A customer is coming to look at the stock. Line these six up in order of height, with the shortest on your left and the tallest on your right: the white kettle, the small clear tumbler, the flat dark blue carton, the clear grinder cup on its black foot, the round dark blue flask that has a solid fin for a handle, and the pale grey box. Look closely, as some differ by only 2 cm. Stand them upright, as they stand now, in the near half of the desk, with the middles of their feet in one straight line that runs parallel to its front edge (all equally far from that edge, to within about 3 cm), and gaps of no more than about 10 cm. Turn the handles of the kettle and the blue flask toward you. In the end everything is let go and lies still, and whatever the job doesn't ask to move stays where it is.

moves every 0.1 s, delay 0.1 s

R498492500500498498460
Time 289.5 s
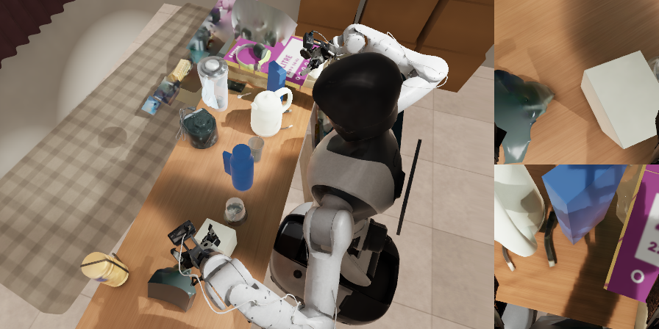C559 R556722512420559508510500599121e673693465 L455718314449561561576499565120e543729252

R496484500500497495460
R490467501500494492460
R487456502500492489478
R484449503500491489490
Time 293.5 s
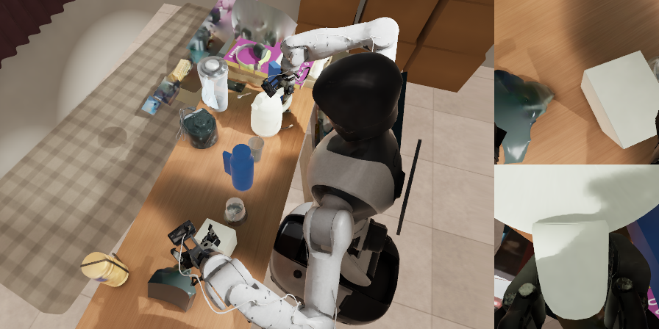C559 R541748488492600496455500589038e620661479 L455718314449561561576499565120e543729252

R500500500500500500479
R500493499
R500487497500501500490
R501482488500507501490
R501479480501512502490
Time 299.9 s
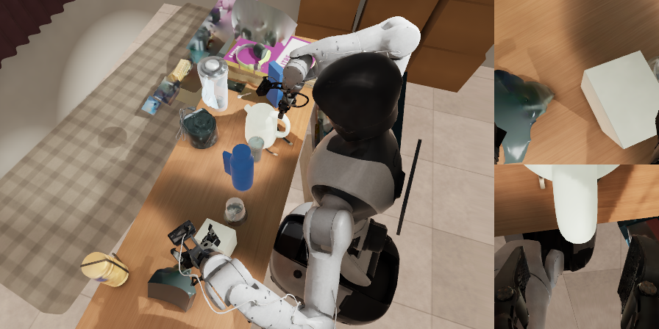C559 R537729450489599506545500589075e618641450 L455718314449561561576499565120e543729252

R499496499
hold
hold
R493494516501503502500e500502506
R481482559503514507500e502509523
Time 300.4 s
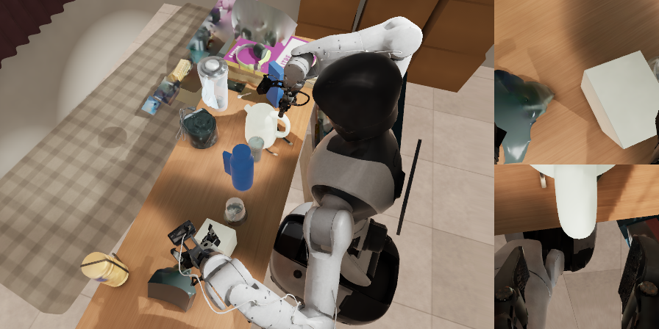C559 R536727451487599507545500589075e619642451 L455718314449561561576499565120e543729252

R478476610506528512500e504519540
R493482642507536512500e506526547
R514494638506535508500e506527543
R522504596504526503500e504520529
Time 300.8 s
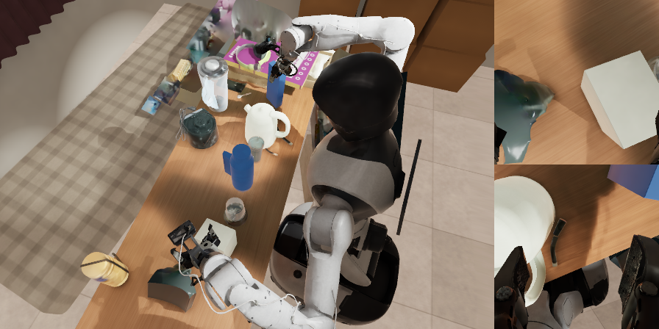C559 R532718496479595524576500565075e621648464 L455718314449561561576499565120e543729252

R513506539501511501500e501509512
R503503507
hold
hold
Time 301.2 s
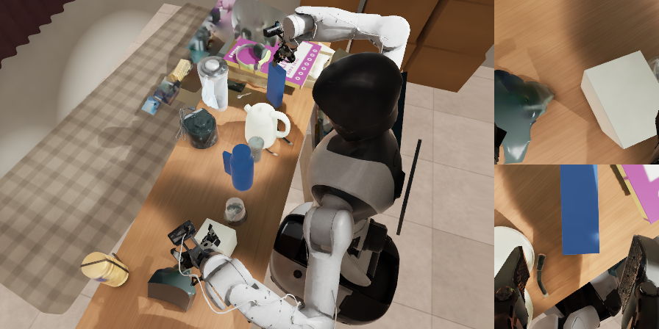C559 R537719513482594530585500553075e622652470 L455718314449561561576499565120e543729252

hold
R497512504e495504505
R491537513e489513517
R490560517e484522526
R495555511e487520522
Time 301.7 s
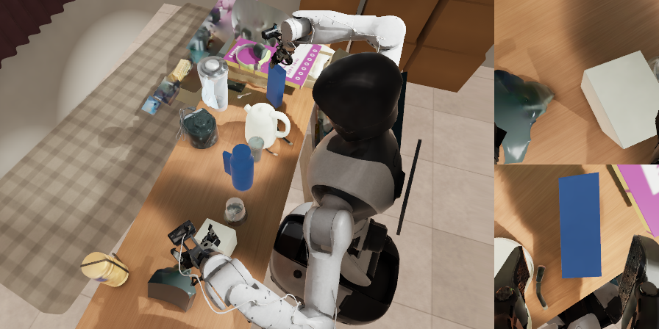C559 R534727518481593531585500552075e620655473 L455718314449561561576499565120e543729252

R499528502e493510511
R499508499
R499501499
hold
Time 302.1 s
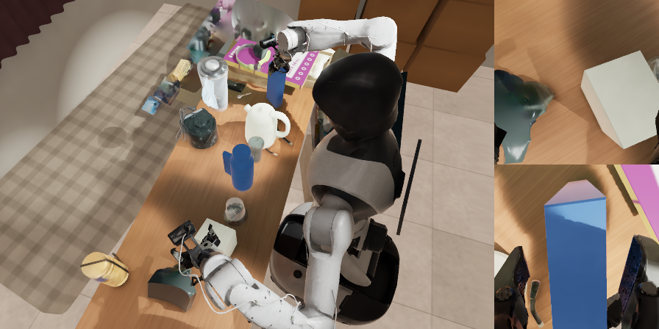C559 R533738519482594530585500552075e618659478 L455718314449561561576499565120e543729252

hold
R500501500499500500460
R500501500499500500460
R500501500500500500460
R500500500500500500477
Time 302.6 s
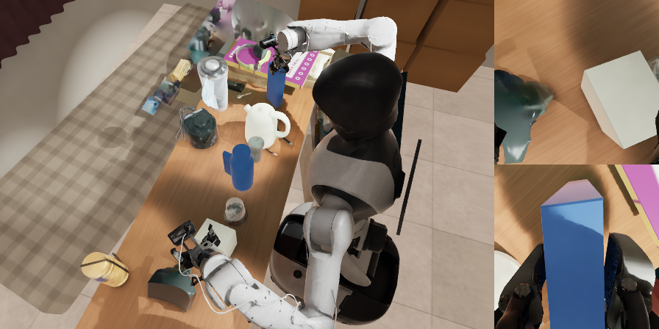C559 R533738519481594529585500552040e618659478 L455718314449561561576499565120e543729252

R500500500500500500485
R500500500500500500487
R500500500500500500487
R500500500500500500488
R501493498500499500490
R501486496500498500490
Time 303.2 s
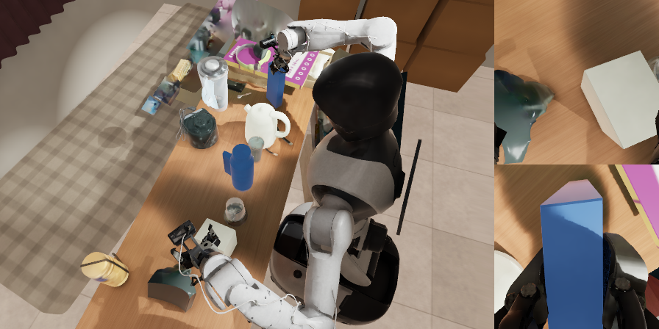C559 R533738519482594529585501553034e618659477 L455718314449561561576499565120e543729252

R503481489501493500490
R504479483502489501490e514488486
R504484484501490501490e513490487
R504487489501493500490
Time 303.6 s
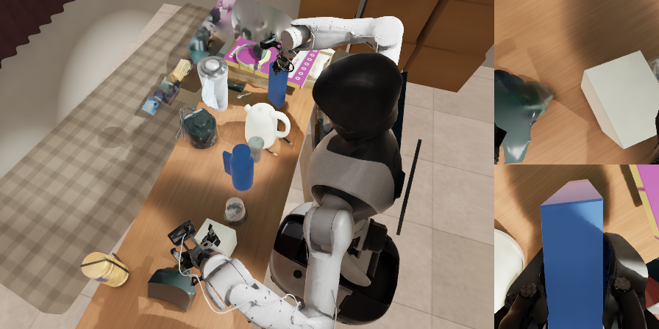C559 R535733513479594526579501562034e621656475 L455718314449561561576499565120e543729252

R502492496501497500490
R500495500
R499496501
R499496501
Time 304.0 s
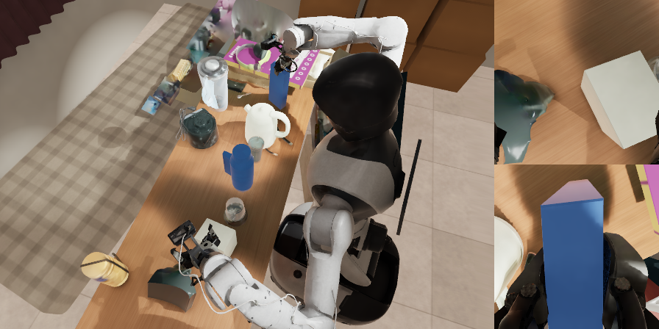C559 R536731511478594525576500565034e623655473 L455718314449561561576499565120e543729252

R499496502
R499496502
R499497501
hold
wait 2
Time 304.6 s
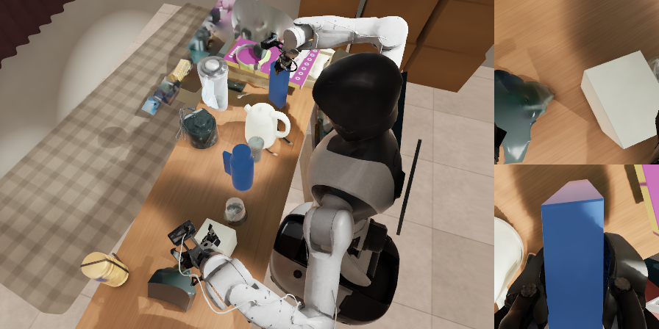C559 R535730511478594525576500565033e623655473 L455718314449561561576499565120e543729252

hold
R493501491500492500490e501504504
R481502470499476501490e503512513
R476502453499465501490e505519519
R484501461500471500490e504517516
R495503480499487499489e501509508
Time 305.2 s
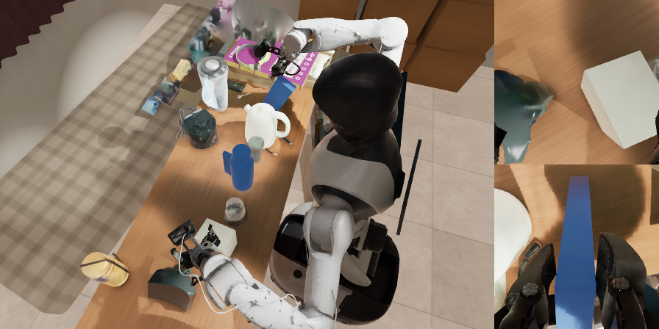C559 R528729500469593518549500587027e625659477 L455718314449561561576499565120e543729252

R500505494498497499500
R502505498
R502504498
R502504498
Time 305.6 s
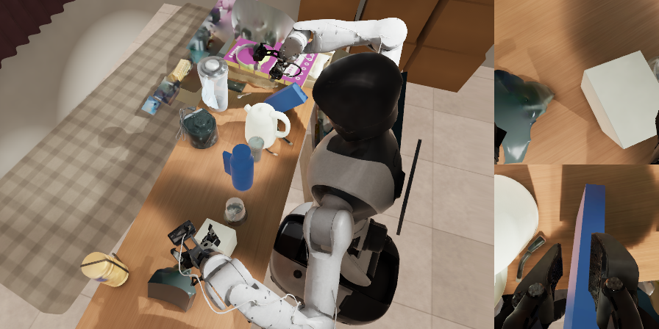C559 R527729497467593515543500590021e625661478 L455718314449561561576499565120e543729252

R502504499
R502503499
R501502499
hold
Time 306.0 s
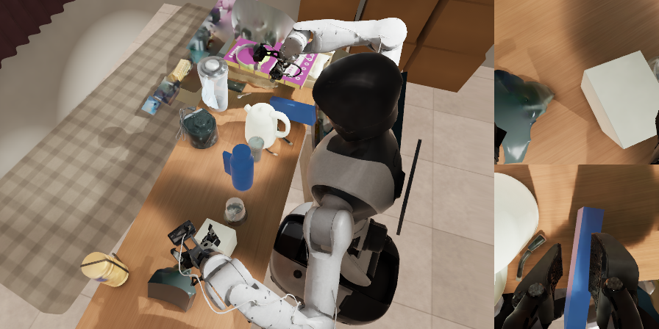C559 R527729497468594515543500590021e625661479 L455718314449561561576499565120e543729252

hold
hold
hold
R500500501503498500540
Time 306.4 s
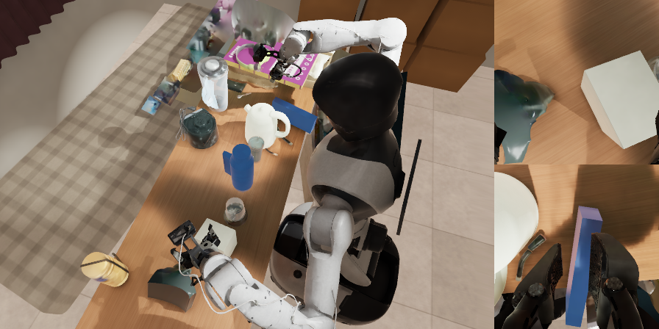C559 R527730497468594515543500590021e625661479 L455718314449561561576499565120e543729252

R500499501505496500540
R500496502508491501540
R499494504511488502524
R500494504512487503512
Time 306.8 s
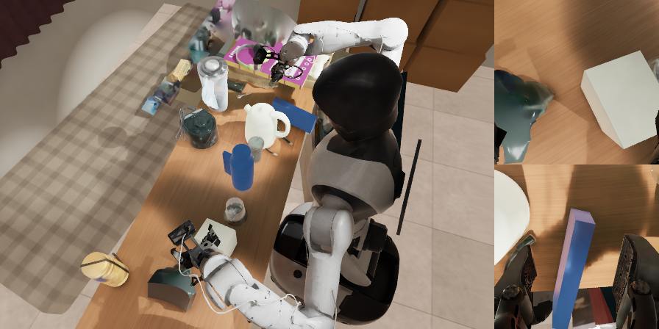C559 R527729497466592520534492594068e626661478 L455718314449561561576499565120e543729252

R500494503512486503500
R500493503512486504500
R500493503512486504500
R500493503512485505500
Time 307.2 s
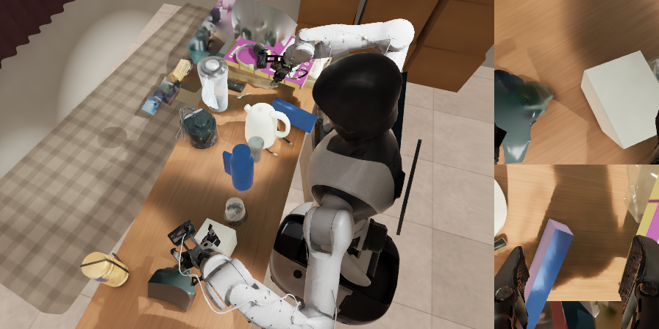C559 R527728499458586528515476596076e632662477 L455718314449561561576499565120e543729252

R500493503511485505500
R500494503510486506500
R499494503511485506500
R500494502510485506500
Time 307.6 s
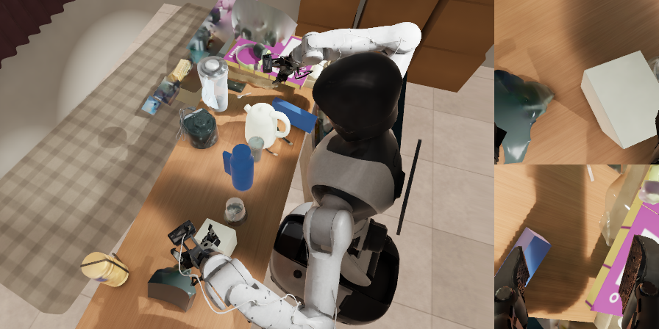C559 R527726500446578531496461592076e640666478 L455718314449561561576499565120e543729252

R500493502509485507500
R500493503509485508500
R500493503509486508500
R500493502508486508500
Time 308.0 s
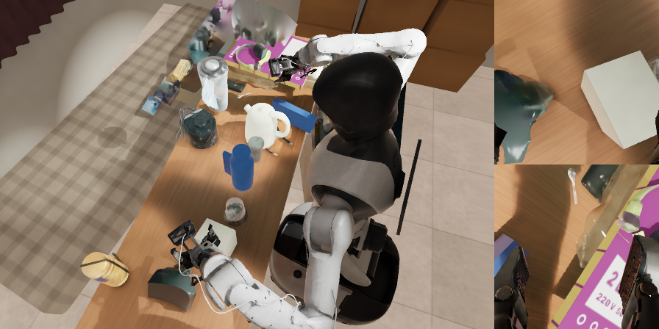C559 R527724501432568527480447582076e648673478 L455718314449561561576499565120e543729252

R500493502507486508500
R501495503505490506500
R501496503504494504500
R500496501502497502500
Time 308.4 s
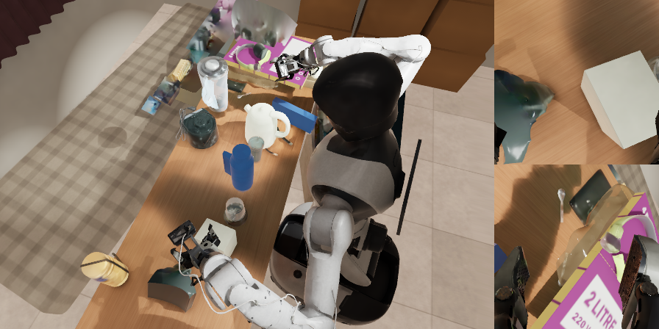C559 R527722502422560521471437572076e654679478 L455718314449561561576499565120e543729252

R500497500
R499498501
R499497501
R499498500
R499498500
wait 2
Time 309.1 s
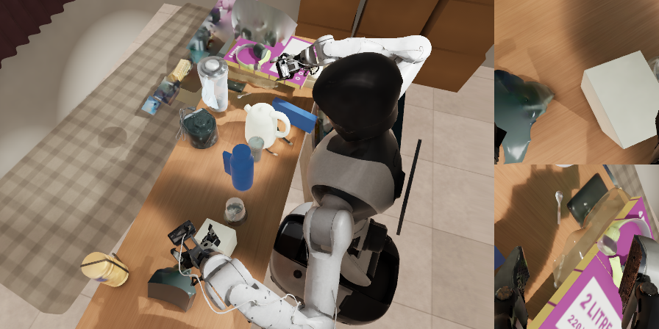C559 R527722502421559520470436571076e655679477 L455718314449561561576499565120e543729252

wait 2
R501499503501500500500e500497498
R501499509505501500500e500490494
R503499519512501499500e497480489
R504499523517499498500e494470483
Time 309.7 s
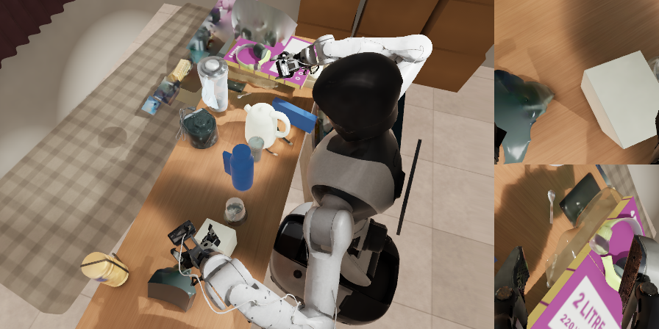C559 R527720505421556523471432567076e654676475 L455718314449561561576499565120e543729252

R504498523521496496500e488461478
R503499519525492493500e481456474
R500501511528487490500e472453470
R498508498529480486500e462452466
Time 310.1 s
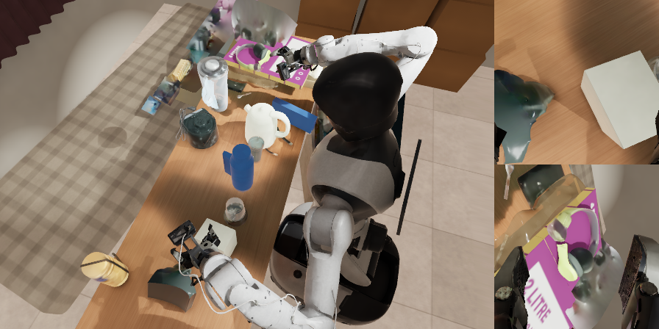C559 R527717512420550533462415538076e648661466 L455718314449561561576499565120e543729252

R498519484528474481500e453455463
R501532472525469476500e445461462
R509546462521465470500e438468461
R522556458517463465500e435477461
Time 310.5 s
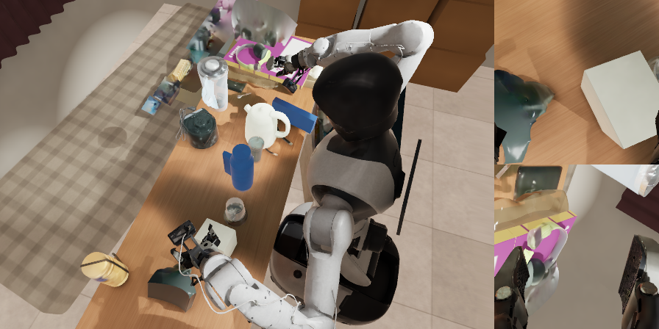C559 R526725503423561520436425482076e629644452 L455718314449561561576499565120e543729252

R537559459512464462500e435486462
R550555465509467460500e438494463
R559546472506470460500e443501465
R560534479504475463500e451506470
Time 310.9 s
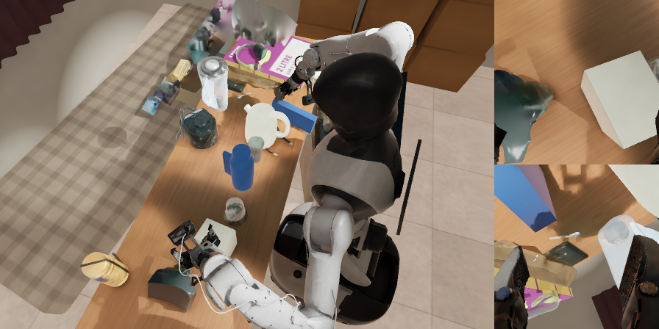C559 R542748485461592500429470436076e605638437 L455718314449561561576499565120e543729252

R554523487503481469500e460508475
R542513492501486476500e471508481
R527506497500492485500e482506489
R510502500501497495500e493503495
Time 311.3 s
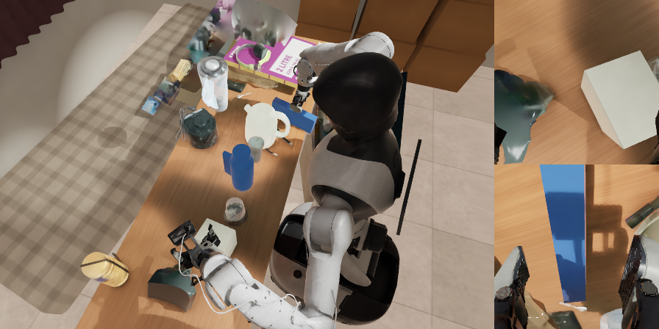C559 R562756480501600497443498418076e590641428 L455718314449561561576499565120e543729252

R503501501
hold
hold
hold
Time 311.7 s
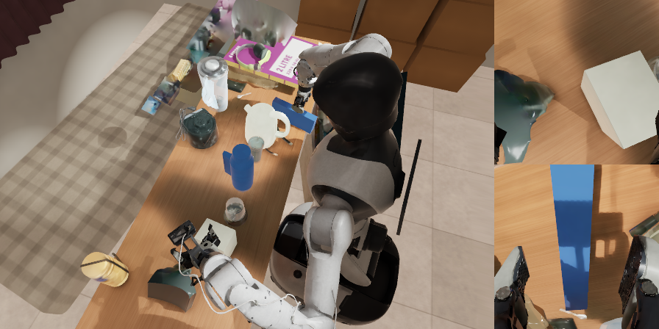C559 R564756480504600497444500417076e588642428 L455718314449561561576499565120e543729252

R500512501e493503506
R500538501e479510520
R506559496e469517532
R509552492498500498500e473517528
R508526493498500498500e486510514
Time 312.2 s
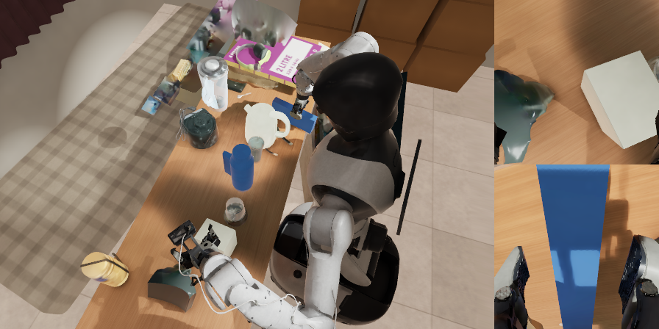C559 R563771480502600499444500417076e582645434 L455718314449561561576499565120e543729252

R503507498
hold
hold
hold
R500501499500500499460
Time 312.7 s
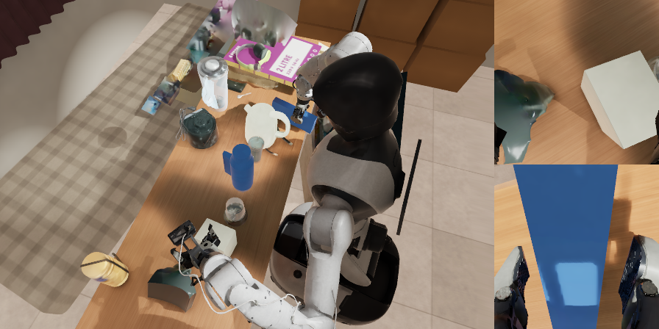C559 R565775479503600498444500417076e579647437 L455718314449561561576499565120e543729252

R500501500500500499460
R500500500500500500460
R500500500500500500468
R500500500500500500478
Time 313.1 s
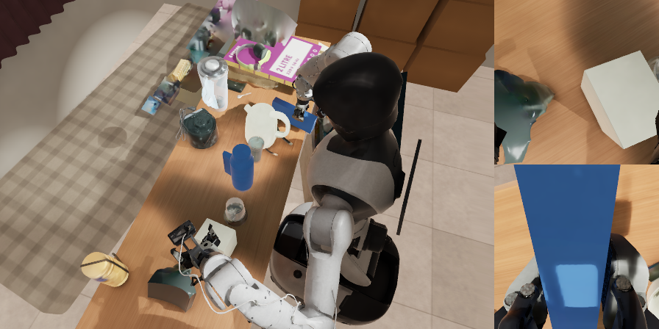C559 R565775479504600498444500417034e579647437 L455718314449561561576499565120e543729252

R500500500500500500481
R500500500500500500482
R500500500500500500483
R500500500500500500483
R499492500499501500490
R498485501
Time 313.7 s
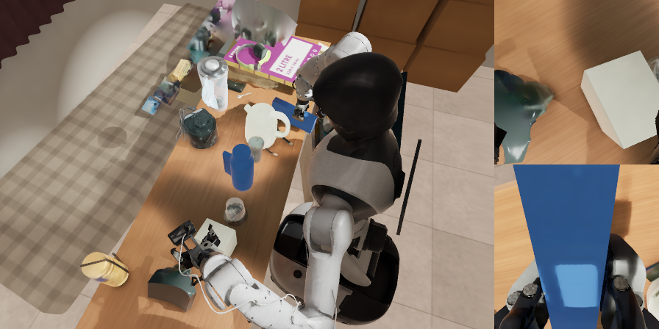C559 R565775479505600497444500417031e579647437 L455718314449561561576499565120e543729252

R489474506495504504490
R482465510492507506490e527490514
R477459515490509508490e530491519
R475456515489509509490
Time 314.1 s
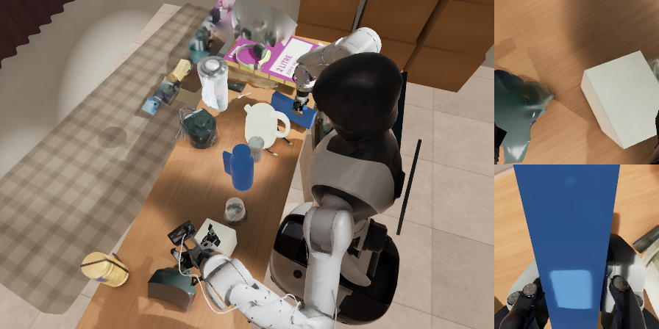C559 R561764480501599487438490422031e586644439 L455718314449561561576499565120e543729252

R475455516489509510490
R475455516489509510490
R477458515490508510490
R478461514491507509490
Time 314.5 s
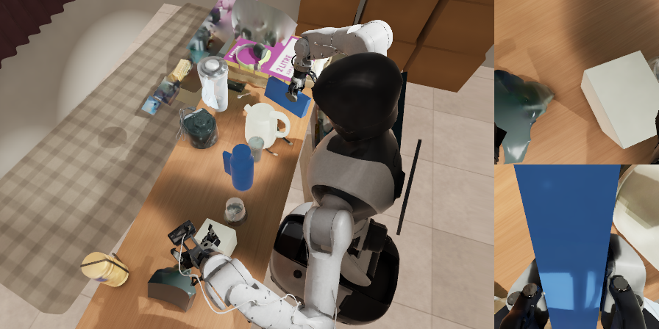C559 R552747484486594470432469434031e596643447 L455718314449561561576499565120e543729252

R484470510494506507490
R488479508496504505490
R495489504498502503490
R497496503
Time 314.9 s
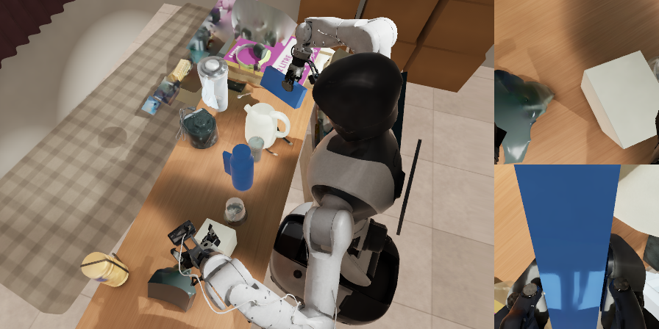C559 R547737488476590464430458442031e600643451 L455718314449561561576499565120e543729252

R499498501
R499498501
R499498501
R499498501
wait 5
R499500500499501501490e502501502
R496500499495506505490e508502508
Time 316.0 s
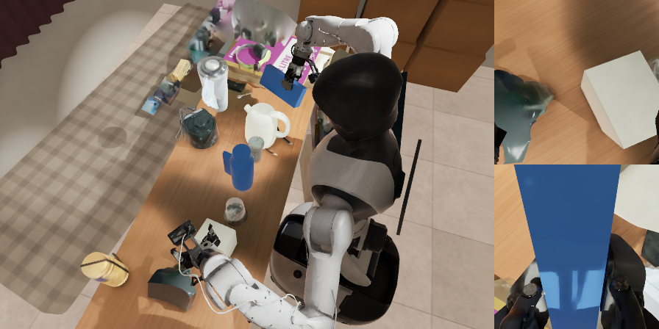C559 R546736488475590464430457443031e601643452 L455718314449561561576499565120e543729252

R493500498489512511490e518503515
R491499498483518516490e527506522
R489497499478523519490e535511528
R487495502473527521490e541516531
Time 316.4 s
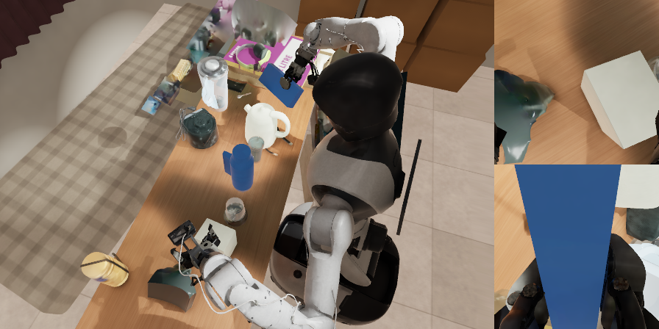C559 R542735488451575456431436467031e609645459 L455718314449561561576499565120e543729252

R486494506468530521490e544523533
R487495509465532521490e546530534
R490498510462532520490e545536532
R492503509458530517490e542542530
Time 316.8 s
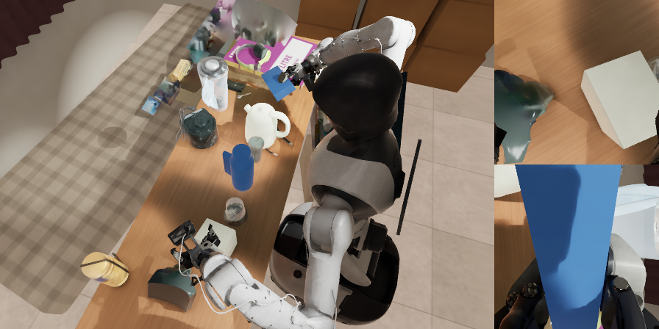C559 R535732492413534463454416530031e627655472 L455718314449561561576499565120e543729252

R492510507457527514490e537547528
R492515501457523512490e531550525
R492519494457518510490e525551521
R491521487460514507490e518549517
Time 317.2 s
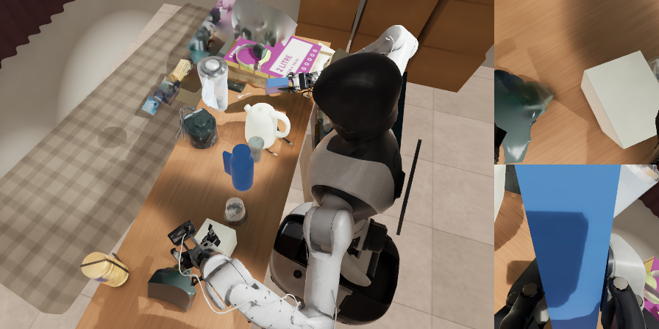C559 R532737497400501492492448585031e641674482 L455718314449561561576499565120e543729252

R490521482465510505490e512543513
R489516479471506504490e507537510
R491512481478503503490e504528507
R494504486487501503490e502517504
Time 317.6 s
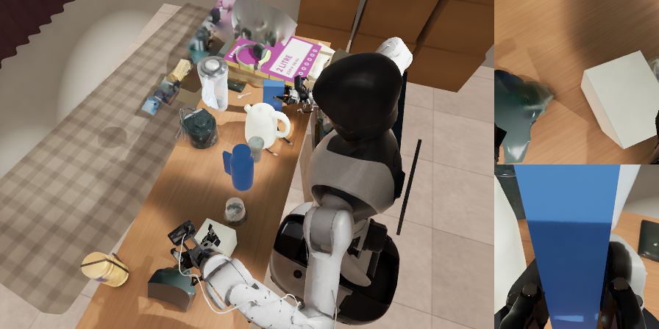C559 R529746492400496508508492599031e646690487 L455718314449561561576499565120e543729252

R497500492495500502490e501507501
R499498495
R499498497
R499498497
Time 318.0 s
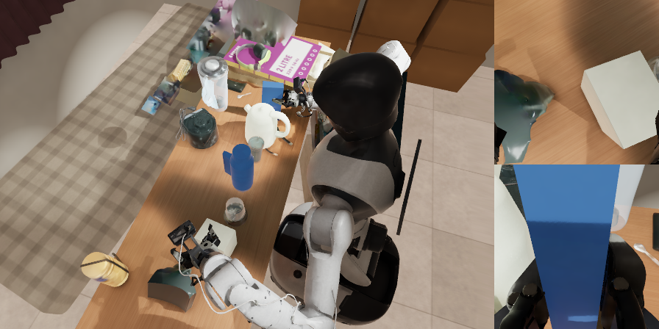C559 R528747490401495510510500600031e646693488 L455718314449561561576499565120e543729252

R499498497
R499498497
R500498497
R500498498
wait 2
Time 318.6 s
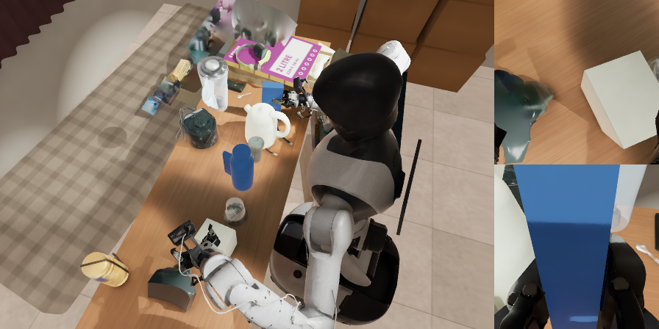C559 R527747489401494509509500600031e646694488 L455718314449561561576499565120e543729252

hold
R500499500500500500527
R500500500500500500527
R500500500500500500520
R500503500
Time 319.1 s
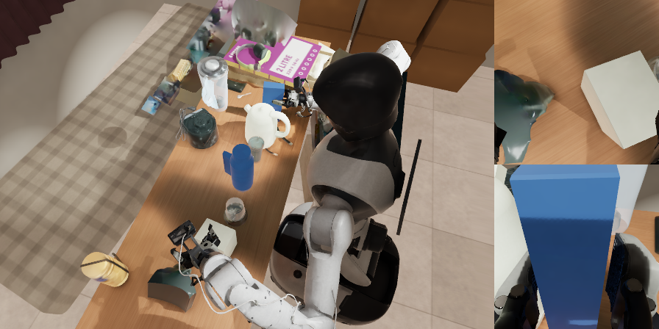C559 R527746489401493509509500600054e646693488 L455718314449561561576499565120e543729252

R500503500
R500502500
hold
R508496500
R516490499
R527478499
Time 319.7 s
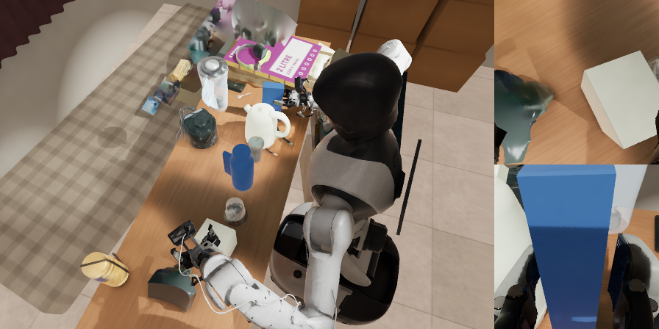C559 R529745489401494509509500600056e647690487 L455718314449561561576499565120e543729252

R536470498
R523457501497499502513
R506448505494498504513
R494440507495497506521
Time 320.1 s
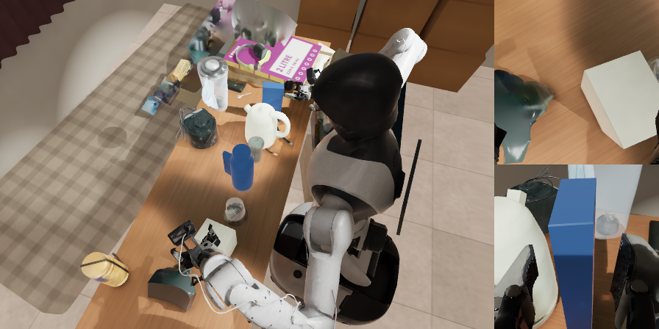C559 R539731488401492508507506600064e648672477 L455718314449561561576499565120e543729252

R489440506495496506515
R487439506495496506521
R487439507495497506514
R488441506495497506520
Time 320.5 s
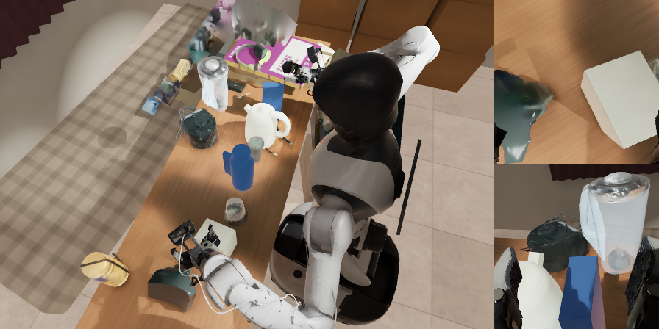C559 R535707491401485504501516599090e652663467 L455718314449561561576499565120e543729252

R489444505495497506514
R492458504497498504513
R494471503498499503507
R497485501
